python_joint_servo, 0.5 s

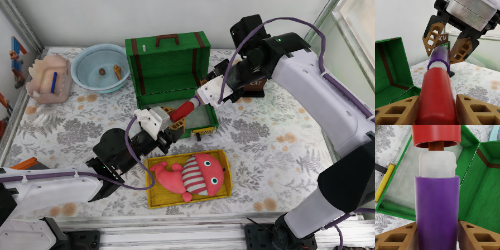R joints 20 101 96 -61 -22 -108, 367 -104 215, 22 49 -85, 68 55 49, 32. L joints -47 89 28 62 1 1, 291 -10 210, 67 -74 3, -74 -67 0, 32. Camera -5 1 702, 48 -7 -88, -4 -100 6
right.servo_j([0.355, 1.762, 1.681, -1.070, -0.383, -1.887])
right.gripper.move(0.032)
left.servo_j([-0.829, 1.549, 0.495, 1.089, 0.024, 0.020])
left.gripper.move(0.032)

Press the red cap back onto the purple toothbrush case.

right.servo_j([0.399, 1.759, 1.677, -1.068, -0.382, -1.884])
right.gripper.move(0.022)
left.servo_j([-0.829, 1.549, 0.494, 1.096, 0.025, 0.020])
left.gripper.move(0.000)
